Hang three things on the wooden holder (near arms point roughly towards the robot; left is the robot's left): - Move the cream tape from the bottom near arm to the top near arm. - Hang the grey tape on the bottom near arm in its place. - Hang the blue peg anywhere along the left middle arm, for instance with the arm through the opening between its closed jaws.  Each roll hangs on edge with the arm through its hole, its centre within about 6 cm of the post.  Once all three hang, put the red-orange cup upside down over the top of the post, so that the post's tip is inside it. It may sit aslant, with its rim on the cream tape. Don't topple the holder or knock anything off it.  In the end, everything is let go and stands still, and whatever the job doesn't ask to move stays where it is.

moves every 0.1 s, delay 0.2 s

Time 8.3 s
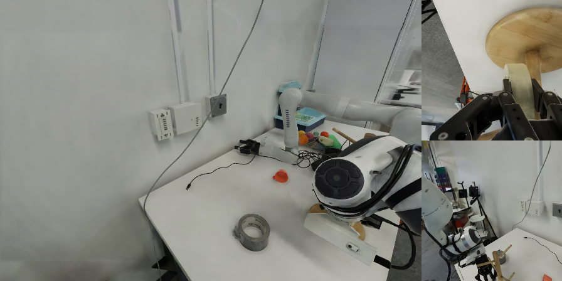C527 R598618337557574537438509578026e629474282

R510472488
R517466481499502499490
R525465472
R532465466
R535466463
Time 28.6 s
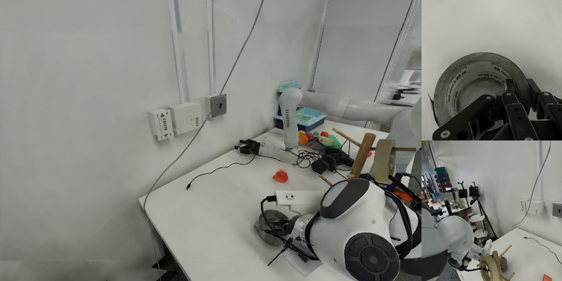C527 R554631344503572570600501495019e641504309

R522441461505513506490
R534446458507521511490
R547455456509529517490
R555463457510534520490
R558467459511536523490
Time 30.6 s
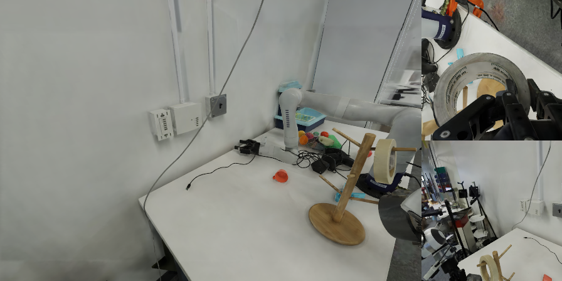C527 R613604309540578548467561428019e681480291

R502501518501523521490
R499500517502518518490
R495498514502513514490
R493497512502509511490
R491496511502506508490
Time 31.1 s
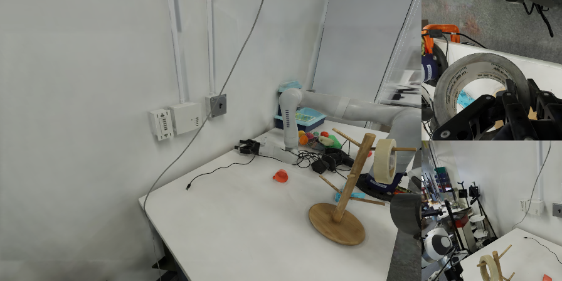C527 R620606313536586537436551442019e696485287

R490496511502503507490
R489495511502502506490
R489495511502501505490
R490495511502501504490
R490495511502501504490
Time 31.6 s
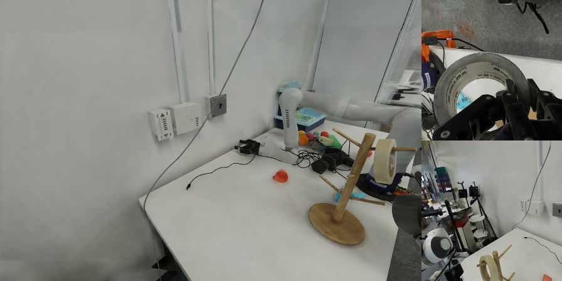C527 R620607313534587535432549445019e700487286

R491495510502501504490
R493496508501501503490
R496497506
R499498503
R500498501
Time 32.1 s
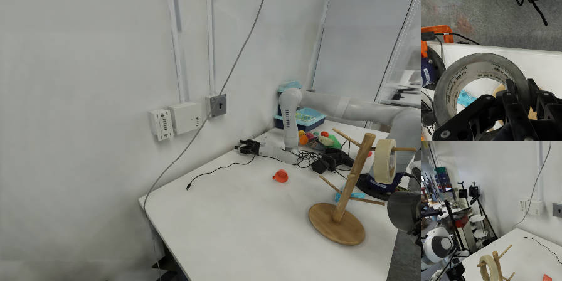C527 R617606315531588536429547447019e701489286

R502499500
R502499500
R503499500
R503499500
R503499500
R503500500
R502500499
hold
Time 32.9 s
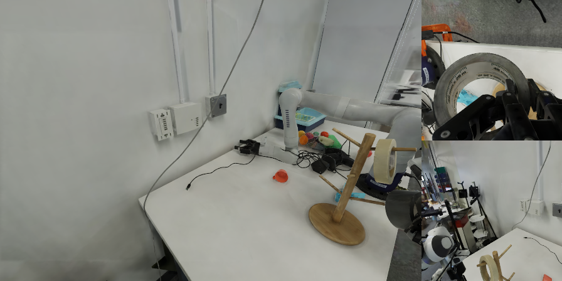C527 R617605316531588536429547447019e702489286

hold
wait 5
R495508510504493502490
R490516519507487504490
R484524526508480505490
R481529526506479505490
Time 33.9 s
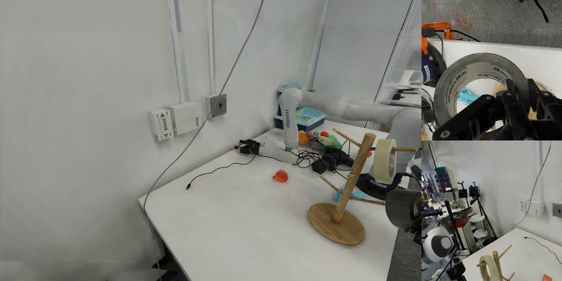C527 R616606318529586541432549445019e702490286

R484525519503483504490
R483522517503485504490
R482520516503487504490
R483519516502488504490
R486517512501491503490
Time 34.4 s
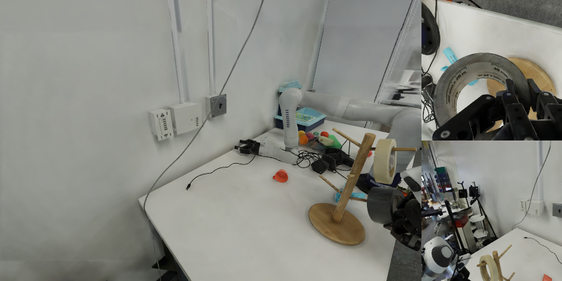C527 R613612325517584552442551436019e702491288

R487516509501493503490e491502509
R488515507501494504490e490501508
R489515506501495504490
R491513505501496503490
R492513504501497503490
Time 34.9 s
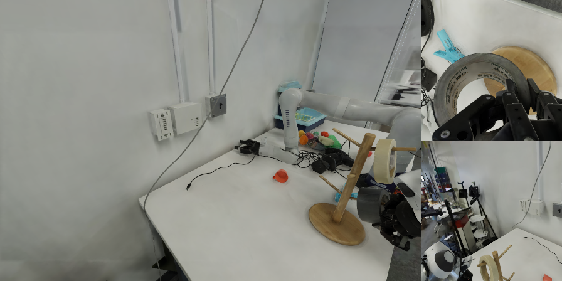C527 R610617330510582556448552432019e701493290

R492514504501497504490
R491515504501497504490
R492513503500498504490
R493511501500500504514
R493509499499500504512
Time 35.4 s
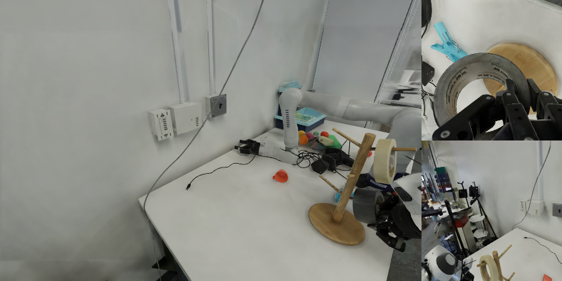C527 R609619331508581558451554431019e700494291

R493508499499500504512
R493508498499501504505
R494508499499501504500
R495507498499501504500
R497505498
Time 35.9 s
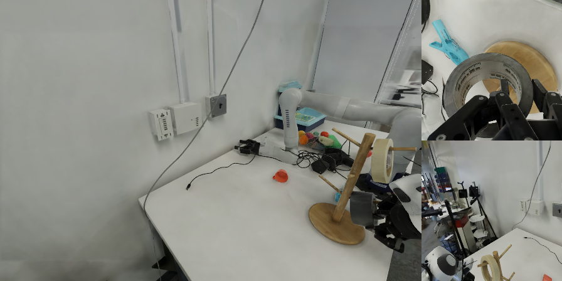C527 R609620332507581558451554431032e700494292

R498503498
hold
hold
hold
hold
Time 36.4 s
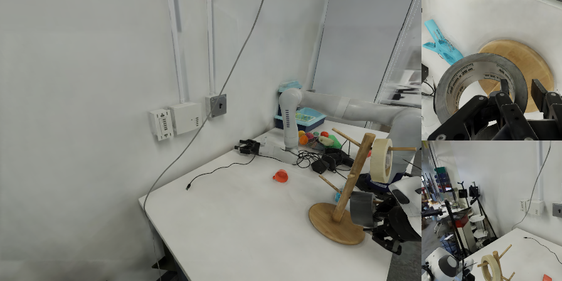C527 R607621331504582558449551431032e699495293

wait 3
R500496498
R500492495
R500482488
R500473481
R504465474499501500500
R510463470498502500500
R521477472494504504500
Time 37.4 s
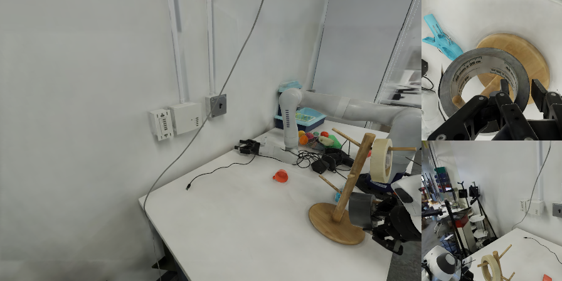C527 R604616328502581558448551431032e701493290

R530493476490506508500e541492452
R537510485486507513509e549505451
R538519493484508515509
R539526503483507518518
R538530510482505520511
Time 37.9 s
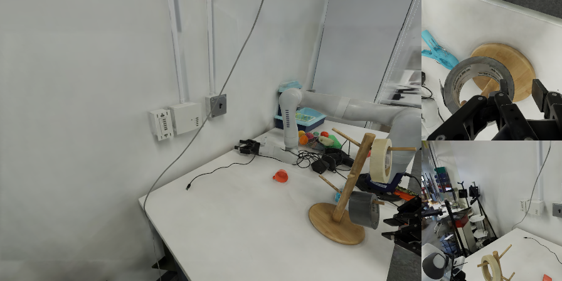C527 R610613321497586551440539430037e709489279

R534522520483493517515
R530512528486482514506
R522499531491473508505
R516491531495468503500
R512485528498465499500
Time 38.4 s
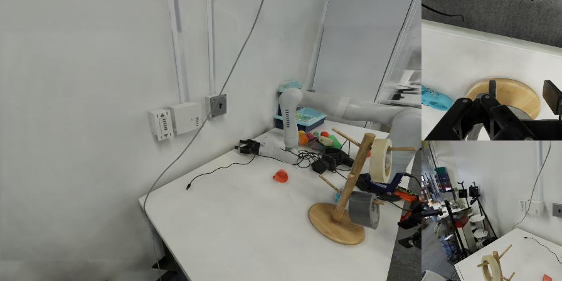C527 R626623326476593528440508420057e720492266

R510483524500463495500
R510481522502461493500
R510480521503459493500
R510478520503458493500
R511479517502458493500e511508489
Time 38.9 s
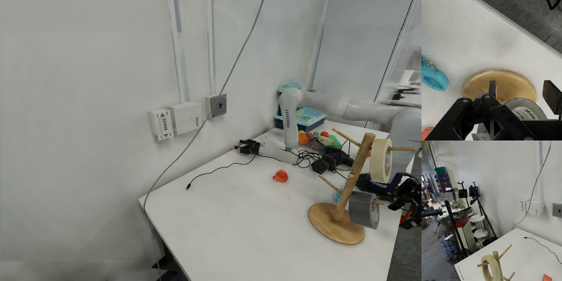C527 R630617336469594516479509403057e716488265

R509482514501462495500
R505485511499467497500
R499490508498475500500
R495493507497481502500
R493497503496487503500
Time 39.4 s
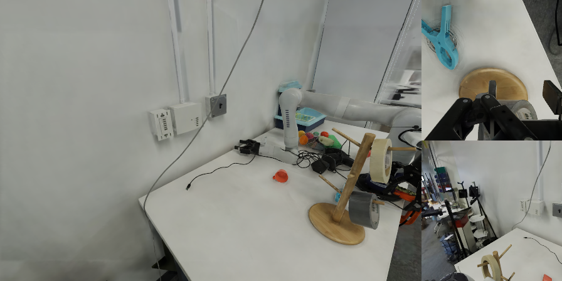C527 R635612344475597508519513403057e715486265

R491499501495491503500
R491499498495494503500
R491499496496495503500
R493499494496496503500
R494499493496496503500
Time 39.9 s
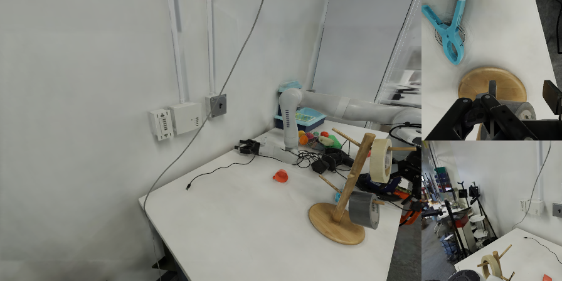C527 R635611347475597506530513405057e717489266

R495499493496496503500
R495499493496496503500
R495499494497497503500
R496499496498498503500
R498499498
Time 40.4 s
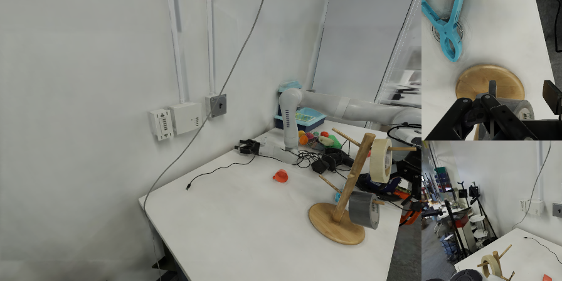C527 R634611346474597503532511406057e718490267

hold
R502499499
R502499499
R502499499
hold
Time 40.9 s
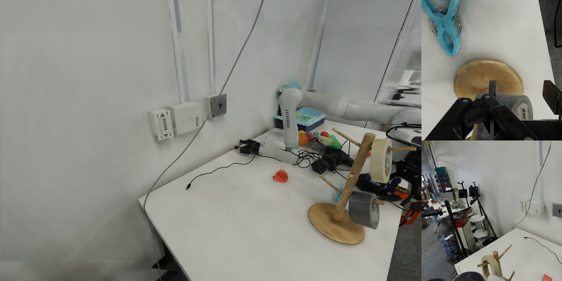C527 R633611346472596501533511406057e719492266

hold
R501501498
R501501498
R501501498
hold
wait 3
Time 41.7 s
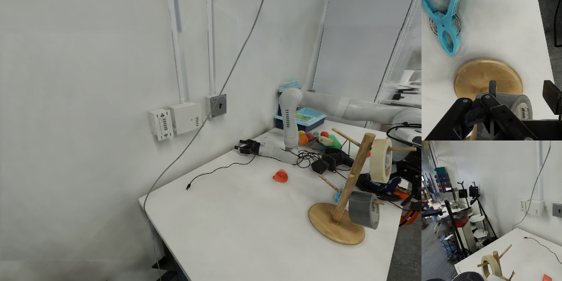C527 R633611345472596501533511406057e720492266

hold
R501501504
R500501508
R497503518500499499500
R494504528499498499500
R490507536498497499500
R486510541498496499500
R483513542497495500500
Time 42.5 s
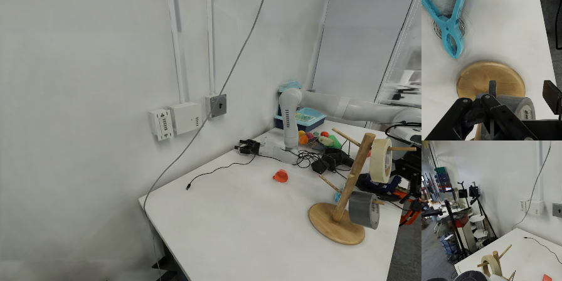C527 R634610350473596501533511406057e718493269

R482516541497495500500
R482519539496495501500
R482521537496495501500
R483525534497496501500
R484529532498496501500
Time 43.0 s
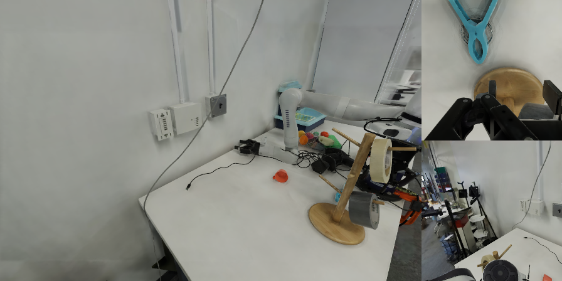C527 R630612363477597499538508408057e713496281

R487534526499497500500
R489538523500498498500
R493542519502499497500
R495544517505500496500
R495544516506501497500
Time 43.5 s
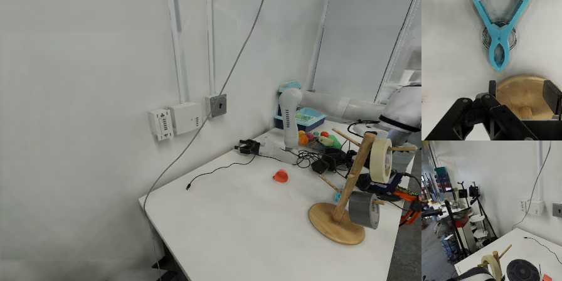C527 R627619371479598498542507409057e708502290

R494544514506502498500
R492542511504503499500
R490541509503503500500
R489537507
R488535506
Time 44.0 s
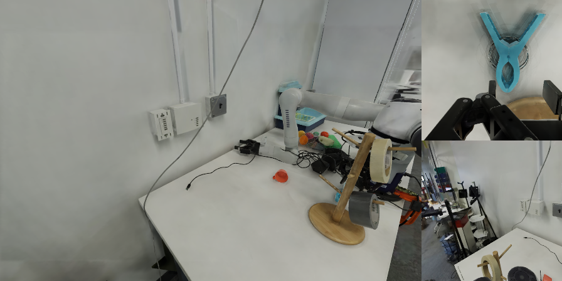C527 R628630375483599504542510410057e705506294

R489531505
R490529504501501501500
R491525503
R491522502
R491519502
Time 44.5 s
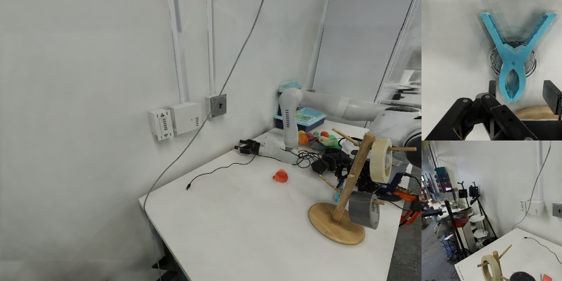C527 R627635375483599504541511410057e704509297

R492518502
R492517502
R492517501
R492516501
R494512500
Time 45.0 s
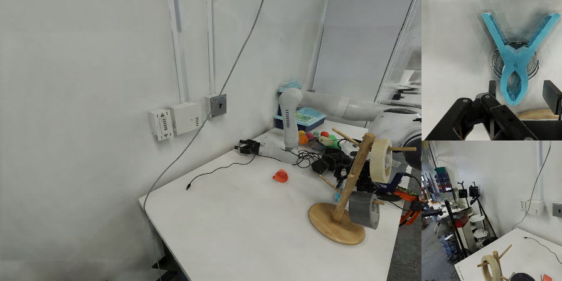C527 R626636376483599505541511410057e704511298

R497506501
hold
R502497502
R502496501
R502496499
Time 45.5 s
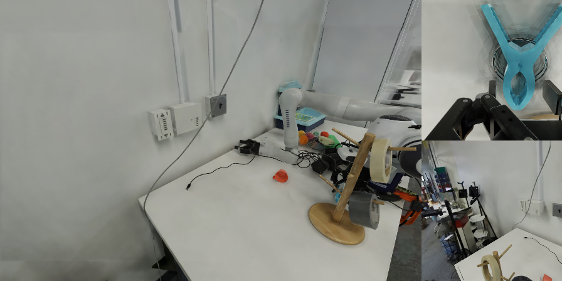C527 R624641376482598505540512409057e703514299

R501497498
R501497498
R501497498
R501497498
R501497498
R501497498
R501497498
R502498497
R502499497
R501499497
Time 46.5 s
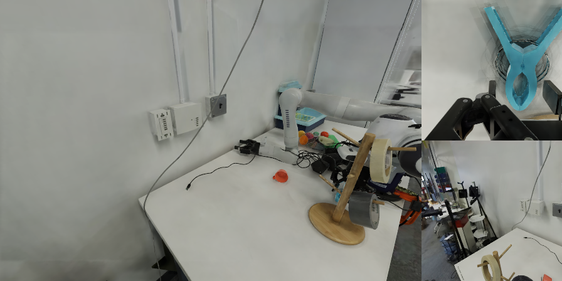C527 R624640377482598505540512409057e703514299

R501500498
hold
hold
hold
hold
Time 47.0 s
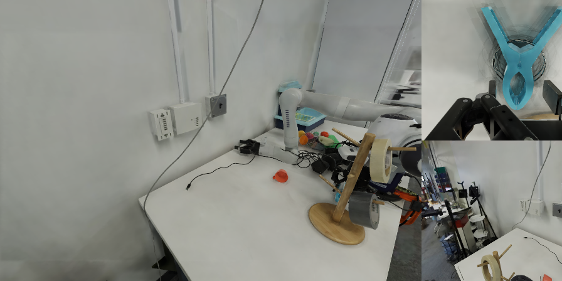C527 R625640376483598505541512409057e703513299

hold
R499500500500500500460
R499500500500500500460
R499500500500500500460
R500500500500500500460
R500500500500500500464
R500500500500500500465
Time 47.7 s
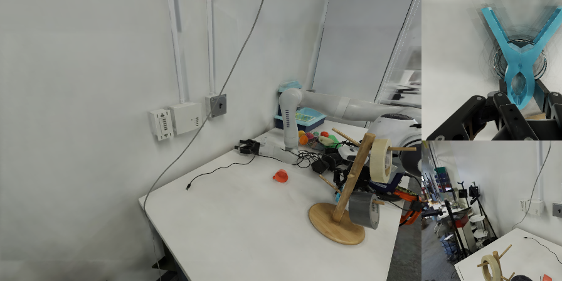C527 R625640376483598505541512409035e703513299

R500500500500500500465
R500500500500500500465
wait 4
R500498500
R501495500
R502488499
R504481498
R504475495498499500490
R505472491497498500490
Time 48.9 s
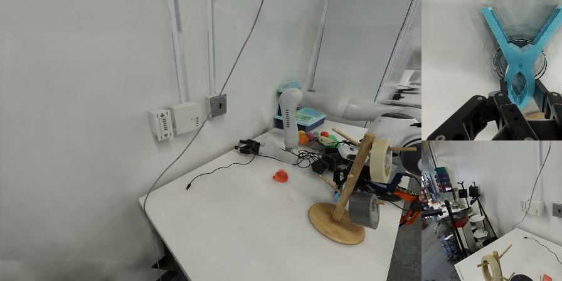C527 R624638376482598506540513409034e704512298

R504470488495497500490
R503470486493496501490
R502470484494495502490
R502470484495494502490
R504471482498493502490
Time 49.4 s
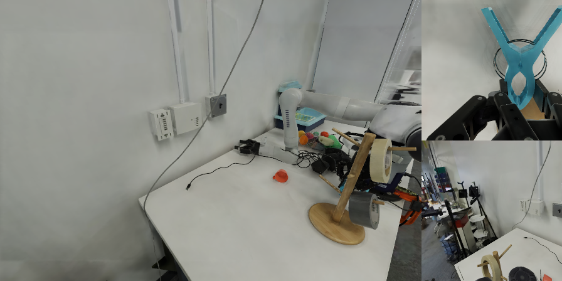C527 R624627374480598501541510409034e706508294

R506472480501493502490
R510473479505493501490
R512474478508493501490
R515475480512493501490
R517476483516492501490
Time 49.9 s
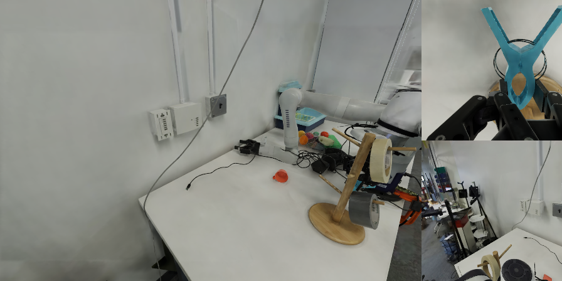C527 R624618367477597501545512412034e711502287

R519477486519493500490
R520477488520493500490
R520476490521495500490
R520475491521496500490
R518475494520497500490
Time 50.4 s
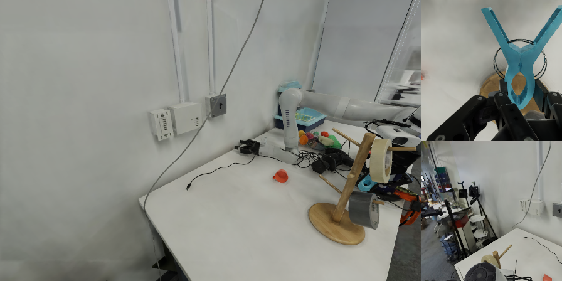C527 R629611362475595517552528419034e715495276

R517475495519497501490
R515476499516498501490e502484473
R513476503515499502490
R508481506511499502490
R505485507507500501490
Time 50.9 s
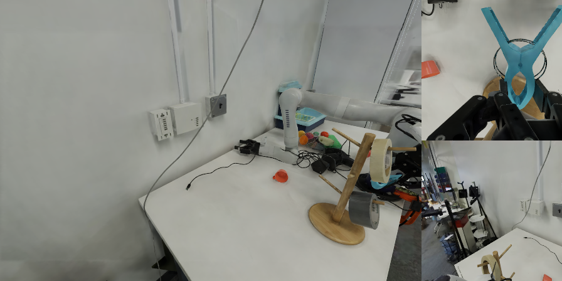C527 R635605358472589537554546430034e718488264

R502489507505500501490
R500489509504500500490
R500490509504500500490
R501490509503500500490
R502492508
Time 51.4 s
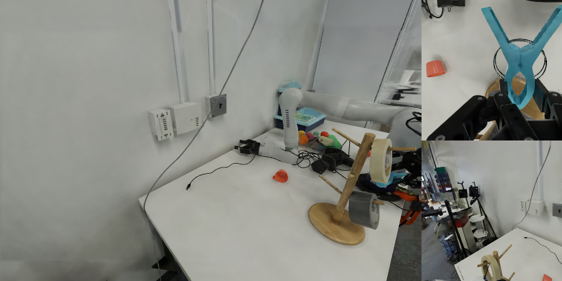C527 R636603358471587540554549432034e719488261

R504494507
R504497506
R502499503
R501500502
hold
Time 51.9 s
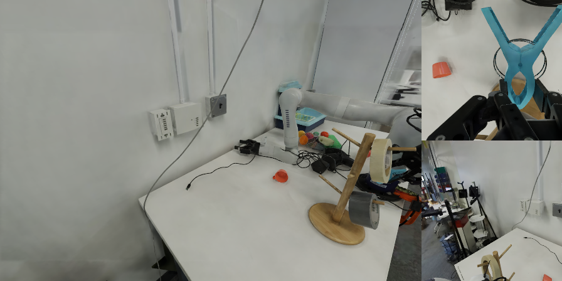C527 R637601360471586542554551433034e718486261

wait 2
R500496498499504499490
R500492497498508498490
R504479495494519494490
R509471492491529489490
R513460491487538486490
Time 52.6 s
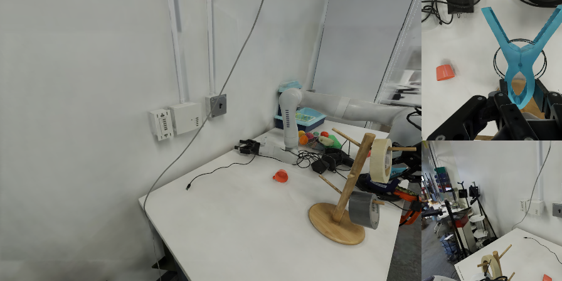C527 R636599361472586543551551431034e716484260

R515455491486544484490
R517451492486548483490
R517448494488550483490
R513445496491551484490
R508441496494552484490e436469503
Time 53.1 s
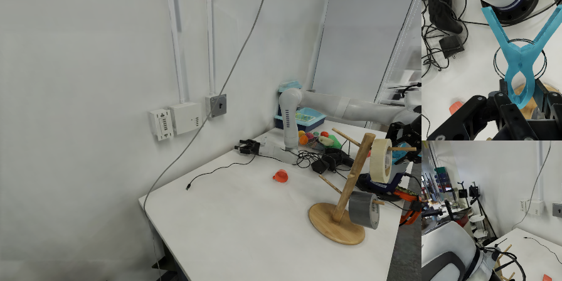C527 R638580360507594535510534406034e700469255

R499442491498552484490e430472505
R490442487501551483490
R481446482505548482490
R476450478507545480490
R472455476510541478490
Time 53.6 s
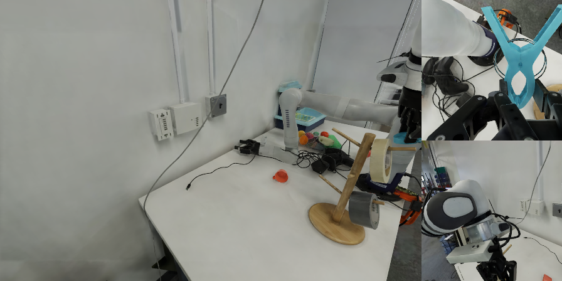C527 R636560357540590518457535417034e677459255

R470459474512538477490
R469463474515535477490
R468466474516532477490
R465469473519531478490
R462472473521531479490
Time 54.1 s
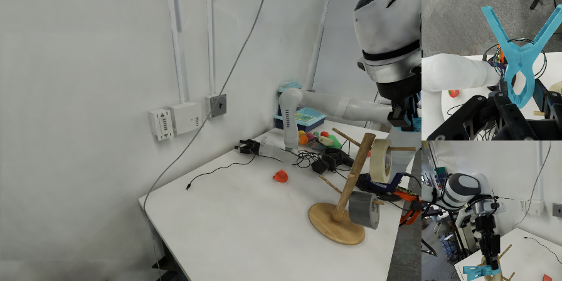C527 R625549350563577510438558447034e648456252

R456479471526531482490e405535472
R451484470531531484490e411542472
R450494470536529487490
R450501470540526490490
R454511472543522496490
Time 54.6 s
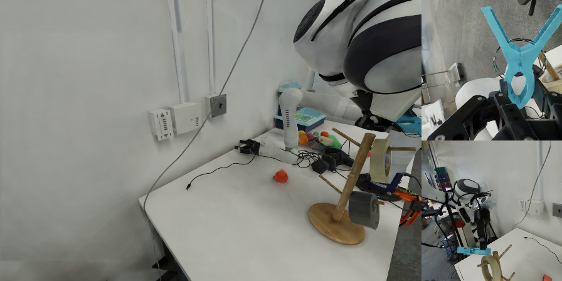C527 R607545340582556508444583501034e615465242

R458518473544518499490
R460525476546514503490
R462531480547510506490
R463535483548506507490
R464537485548505507490
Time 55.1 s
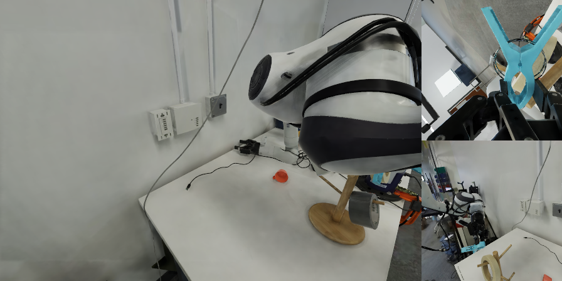C527 R590553332587545521452569554034e599477231

R471536489544504507490
R477534494540503506490
R490526500528503506490
R500520504518503506490
R506512505509503506490
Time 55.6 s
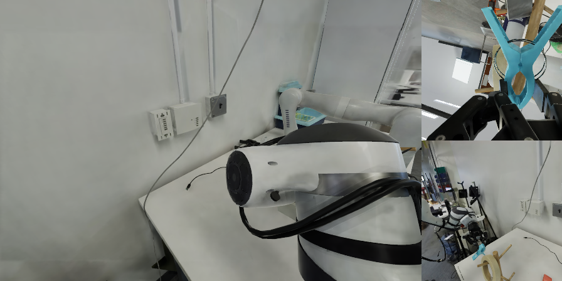C527 R577570329584529545449518584034e588494216

R508506503503503507490
R505502500500503507490
R502500498498503508490
R500499496497503507490
R500498494496503506490
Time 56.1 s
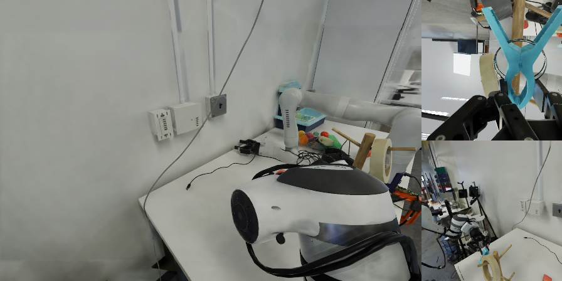C527 R579574333583525549448505585034e585502212

R501498493495503504490
R501497492495503504490
R501497492495503504490
R501497492495503504490
R501497493495503503490
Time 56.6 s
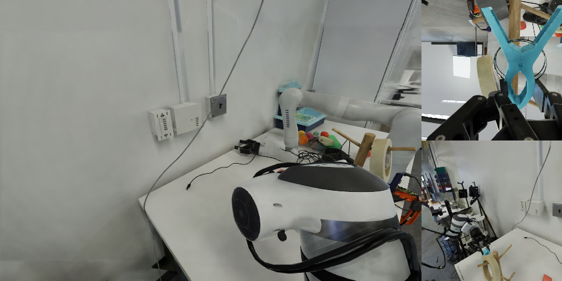C527 R578575333583526550448503585034e585502212

R501497493495502502490
R501498494496501501490
R501498494497501500490
R502498495
R502499496
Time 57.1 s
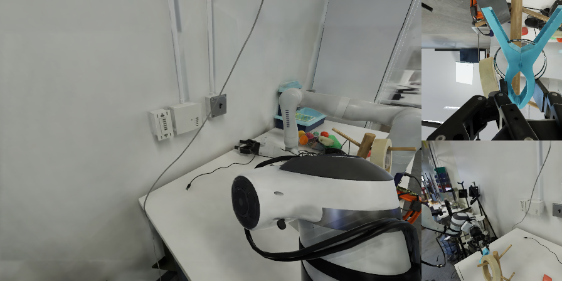C527 R578574332583530547449504586034e586501212

R501500498
hold
hold
hold
hold
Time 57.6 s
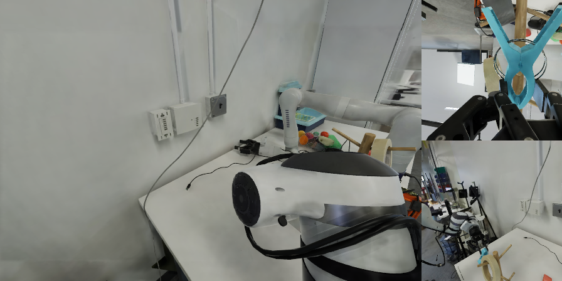C527 R579574331583531546450505587034e586499212

R503502504
R506504506
R507505507
R505504507
R504505509
R504505511
R504506513
R504506514
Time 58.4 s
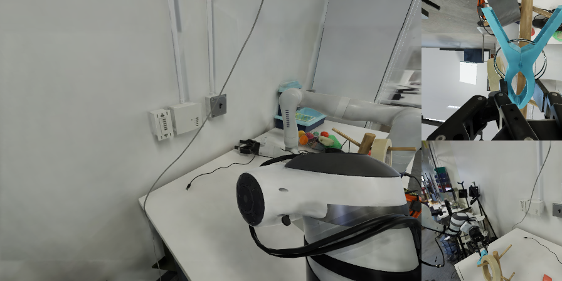C527 R582574331584530545452506587034e586499212

R502505513
R500504512
R499503511
R498503511
R499502509
